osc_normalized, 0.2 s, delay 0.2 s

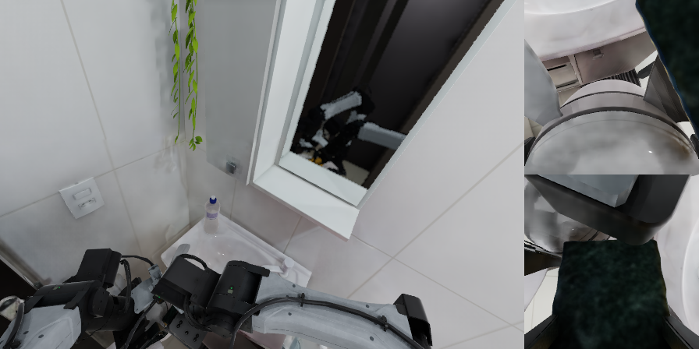R 216 13 223, 29 22 -93, 66 -75 3, 57. L 262 88 157, 4 -53 -85, -95 -28 14, 93. Camera 48 23 763, 67 -42 -61, -39 -90 19

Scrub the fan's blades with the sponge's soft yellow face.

[-0.049, -0.086, 0.048, -0.003, 0.000, 0.017, 0.14, 0.000, 0.000, 0.000, 0.000, 0.000, 0.000, -0.52]
